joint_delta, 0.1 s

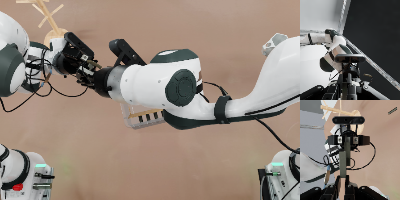R joints 46 10 28 -109 -51 166 142, 202 213 423, 34 71 -62, -26 -57 -78, 13. L joints 123 -28 -134 -144 -100 32 66, 283 203 392, -32 -71 63, 28 56 78, 13. Camera -93 20 1037, 36 1 -93, -1 -100 -1

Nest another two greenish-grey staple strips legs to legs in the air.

R500500500500500500500487 L482534505469492515499487
